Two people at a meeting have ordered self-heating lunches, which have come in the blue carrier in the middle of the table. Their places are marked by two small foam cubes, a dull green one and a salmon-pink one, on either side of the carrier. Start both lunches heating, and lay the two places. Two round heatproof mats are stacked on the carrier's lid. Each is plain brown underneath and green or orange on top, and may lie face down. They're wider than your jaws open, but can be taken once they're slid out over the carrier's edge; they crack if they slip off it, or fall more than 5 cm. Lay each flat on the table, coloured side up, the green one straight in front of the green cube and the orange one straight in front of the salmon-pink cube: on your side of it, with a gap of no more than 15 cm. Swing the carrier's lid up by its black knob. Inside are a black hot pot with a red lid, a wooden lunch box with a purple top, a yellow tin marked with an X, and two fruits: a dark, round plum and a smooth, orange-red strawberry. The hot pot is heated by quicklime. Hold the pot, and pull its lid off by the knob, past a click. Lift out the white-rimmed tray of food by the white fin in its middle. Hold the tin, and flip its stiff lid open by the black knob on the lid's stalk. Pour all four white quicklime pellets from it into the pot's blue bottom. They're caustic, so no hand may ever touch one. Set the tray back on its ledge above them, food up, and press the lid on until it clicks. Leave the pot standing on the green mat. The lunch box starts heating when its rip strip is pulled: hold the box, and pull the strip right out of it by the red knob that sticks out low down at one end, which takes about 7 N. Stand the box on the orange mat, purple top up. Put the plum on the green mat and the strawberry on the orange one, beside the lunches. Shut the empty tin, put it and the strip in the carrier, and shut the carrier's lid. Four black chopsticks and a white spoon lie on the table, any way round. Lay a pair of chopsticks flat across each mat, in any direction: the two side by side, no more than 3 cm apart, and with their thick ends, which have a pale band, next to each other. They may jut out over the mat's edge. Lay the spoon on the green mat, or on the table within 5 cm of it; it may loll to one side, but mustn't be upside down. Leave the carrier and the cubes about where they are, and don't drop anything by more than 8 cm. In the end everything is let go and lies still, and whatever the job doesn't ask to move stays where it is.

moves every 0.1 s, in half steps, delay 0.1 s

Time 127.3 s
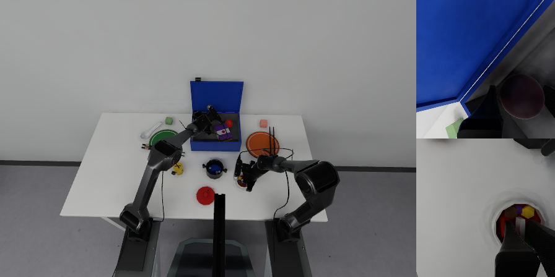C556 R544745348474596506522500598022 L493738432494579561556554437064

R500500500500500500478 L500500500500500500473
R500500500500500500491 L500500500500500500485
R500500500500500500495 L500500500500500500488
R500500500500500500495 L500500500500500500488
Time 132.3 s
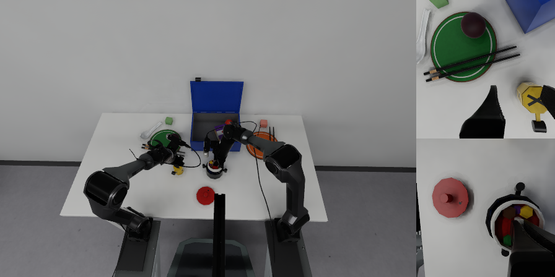C556 R510733364471594483503518598006 L461727366509590542588513454062

R500524500533500497495 L515478438501492467500
R500526500528502497495 L511484468504496479500
R501526502521502497495 L507488489505498488500
R501530502511502498495 L504490502506500494500
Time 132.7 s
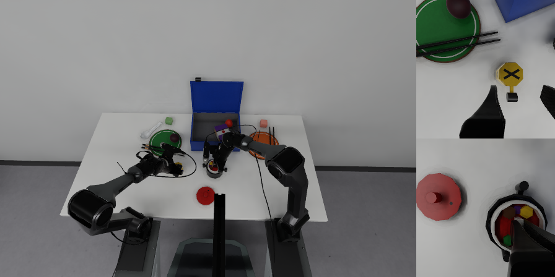C556 R510736364473596497502503600006 L462725357519589541590501457062

R501534502 L502490508505500497500
R500526500 L502490508505500497500
R502522499 L502490508
R502518499 L502492508
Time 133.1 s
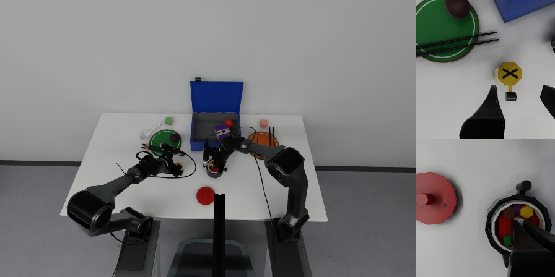C556 R510738364473596500503501600006 L462725358520589542590500457062

R502518496 L501494506
R502516496 L502496503
R502516496
R502514496
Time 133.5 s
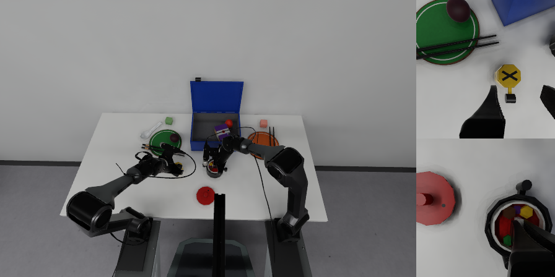C556 R510739364473596501503500600006 L463724358520588543590500457062

R501508497
R499504498
hold
hold
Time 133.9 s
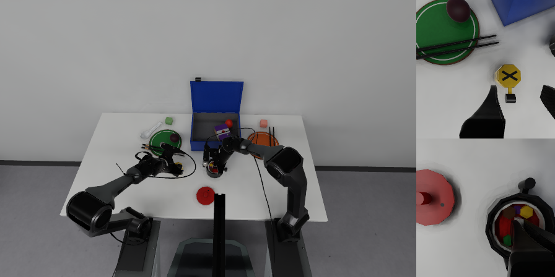C556 R510740364474596500503500600006 L463724358520588543590500457062

L504528511500500500493
L508556521500498500493
L511572523
L509574520
L507564517
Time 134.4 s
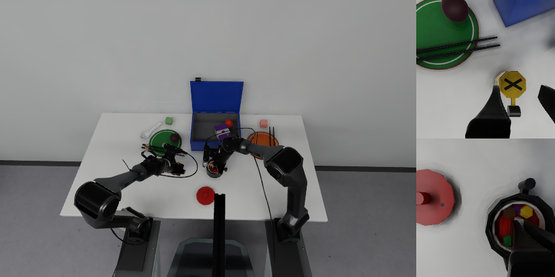C556 R510740364474596500503500600006 L465732362520588544591500458056

L506558515
L504542507
L499526498
L496516493
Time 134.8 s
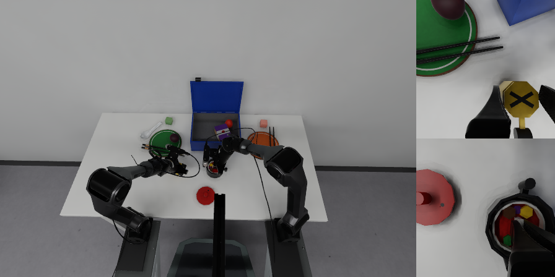C556 R510740364474596500503500600006 L466738365521587544591500458056

L495514491
L495514491
L495514491
L495510491
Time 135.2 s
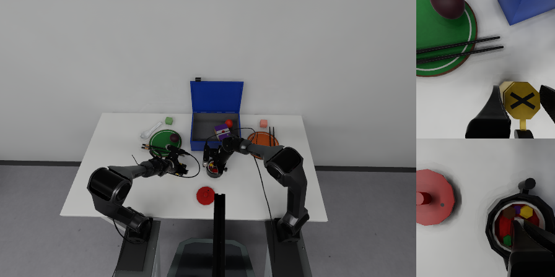C556 R510740364474596500503500600006 L466739365520588544591500458056

L497506495
hold
hold
hold
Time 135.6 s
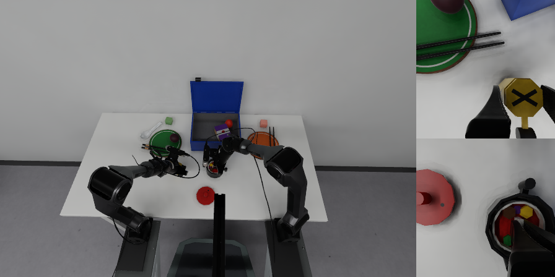C556 R510740364474596500503500600006 L465740364520588543591500458056

hold
R500500500500500500517 L500500500499500498472
R500500500500500500517 L500500500499500498472
R500500500500500500513 L500500500500502500485
L500500500500500500486
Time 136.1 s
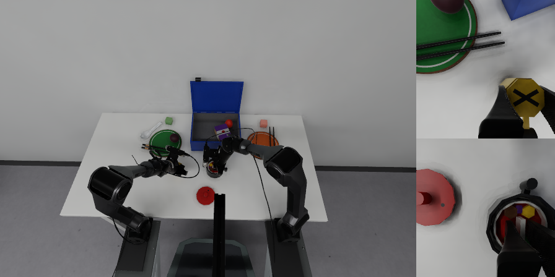C556 R510741364474597500503501600021 L465740364520588543590500457043

R501496502 L500500500500500500486
R501496502 L500500500500500500486
R501496502
R508464502 L500468512
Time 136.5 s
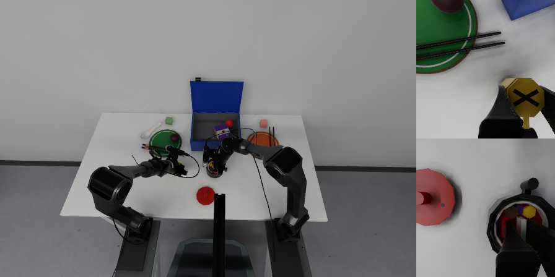C556 R510741364474597500503501600021 L465740364520588543591500458043

R514430501 L501436522
R539412491500512500500 L515402545
R563408484498524497500 L529384562
R604432472499548494500 L541380578
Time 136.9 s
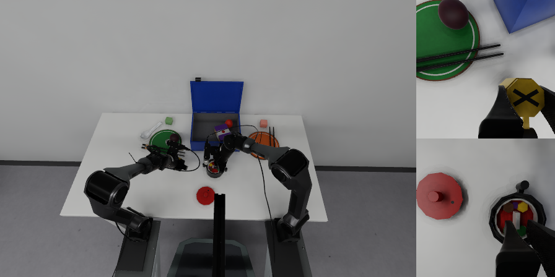C556 R513729363472596501506500600021 L467729370520588543590500457043

R637456457495566491500 L547380588
R655472448499578494500 L555400602
R656474450502584496500 L562420610
R649472454509586504500 L567454618
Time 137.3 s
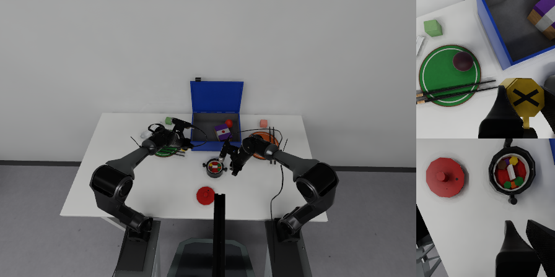C556 R536722353478597508543502590021 L476712388520588544591500458043

R643472460517588509500 L572480623
R634472463521586513500 L573498624500502500490
R627474467527586514500 L574502623
R611476472531578517500 L567500611
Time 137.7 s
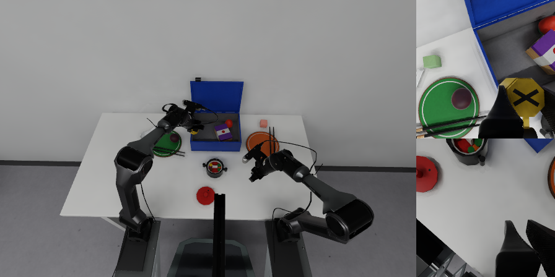C556 R558717346482594528579498561021 L487711411520588543591500458043

R600478476531574517500 L559498597
R582484482530562515500 L548516574
R568488486526554513500 L541534557
R551490491521540508500 L527564530
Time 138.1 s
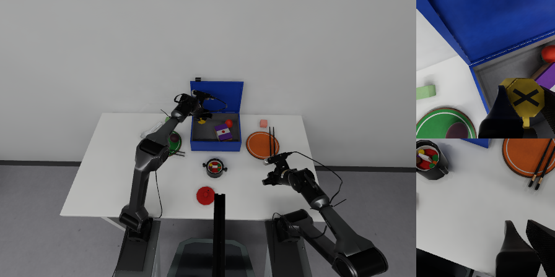C556 R571715341487587548596498528021 L495716426519588543591501458043

R541490495517532506500 L517584513
R526492501512520505500 L514578504
R515494503508512502500 L512566505
R509496504504506500500 L511542503
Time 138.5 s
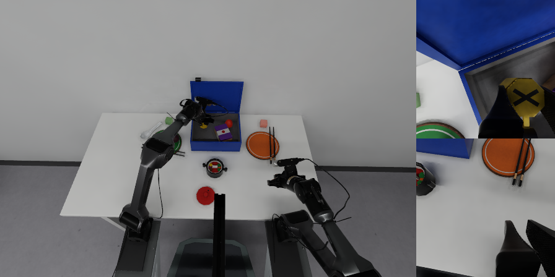C556 R576714340492583555599500515021 L495732427519589541591501458043

R505498504 L511526503
R505498504 L511508503
R505498504 L508500502
R502498503 L508498498
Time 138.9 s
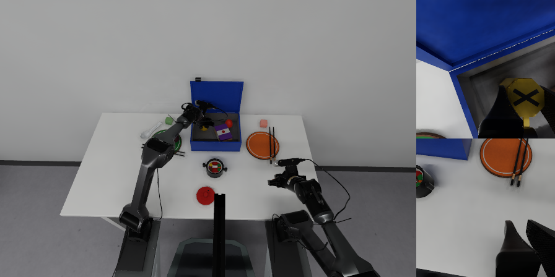C556 R576713341492583555599500514021 L496735428520588543591500458043

L507500496
L507498496
L507498496
L505500497
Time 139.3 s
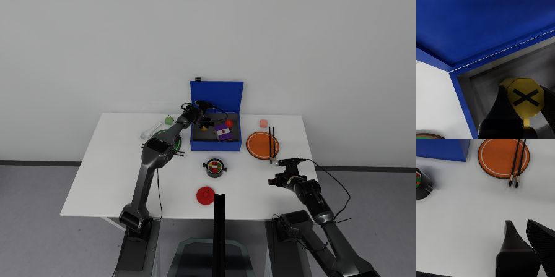C556 R577713341493583556599499513021 L496735428520588543591500458043

L505500497
L505500497
hold
hold
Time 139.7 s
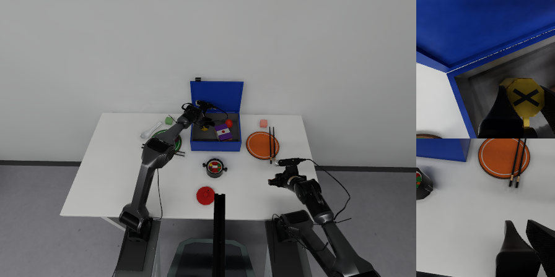C556 R577713341493583556599499513021 L497735428520588543590500457043

hold
hold
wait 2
L498500501500498500514
L498500501500498500513
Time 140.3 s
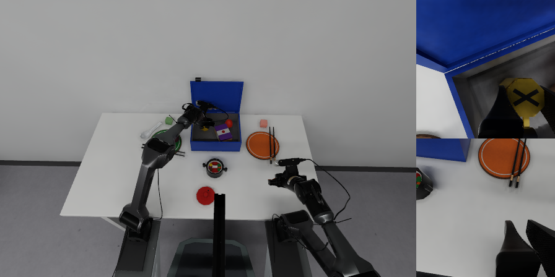C556 R577713341493583556599499513021 L497735428520588543590500457045

L498500501500498500510
hold
L497496502
L497498502
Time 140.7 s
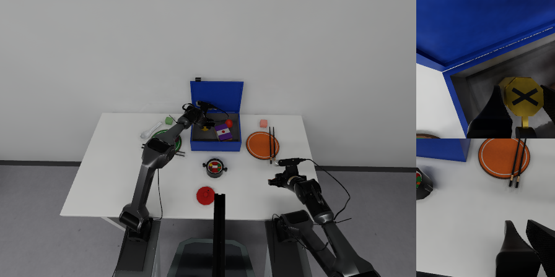C556 R577713341493583556599499513021 L497735427520588543590500457055

L492464491
L489430481
L487416445498504501500
L488414417497506502500
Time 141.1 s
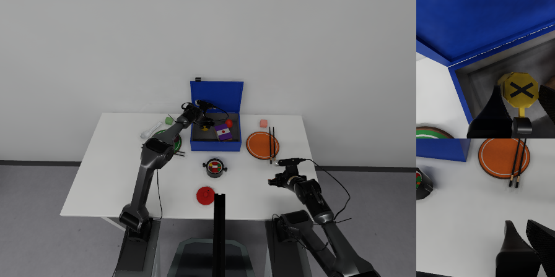C556 R577713341493583556599499513021 L496728424520588542591500458055

L493442377495512503500
L497464349493518504500
L502476337497522502500
L505476339502524499500
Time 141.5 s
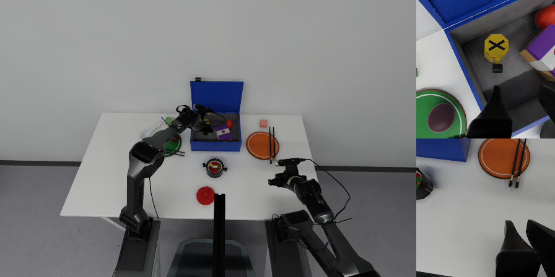C556 R577713341493583556599499513021 L494721400520591535587500451055

L508480340505528497500
L508486340507530496500
L502502341507532496500
L498514342505532497500
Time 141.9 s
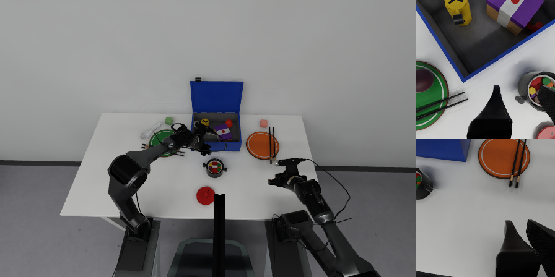C556 R577713341493583556599499513021 L494720372526591532578500438055

L497526344503538498500
L500530345503540498500
L502530353504542495500
L504528361503544494500
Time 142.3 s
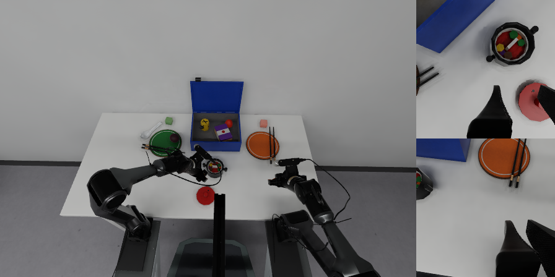C556 R577713341493583556599499513021 L493726345532591526563500422055

L504522389503538494500
L506516411503532494500
L507506449503520494500
L507498477502510496500
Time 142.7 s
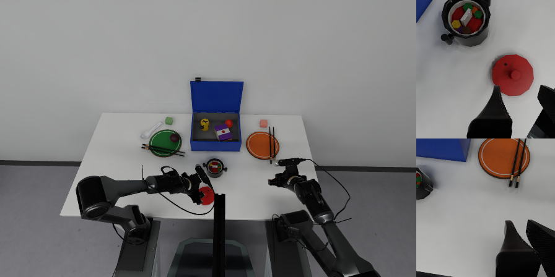C556 R577713341493583556599499513021 L492730329537591520547500412055

L507494496502504496500
L507494500
L505494501
L505494501
